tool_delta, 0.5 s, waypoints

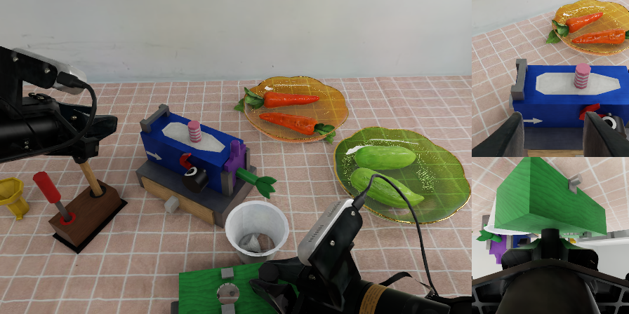R 27 413 192, -69 50 51, -61 -4 -79, 24. L -193 283 352, 45 48 76, 86 0 -51, 36. Camera 529, -2 71 70, 100 3 0

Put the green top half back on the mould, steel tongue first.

R419507447499516501476 L500500500500500500501
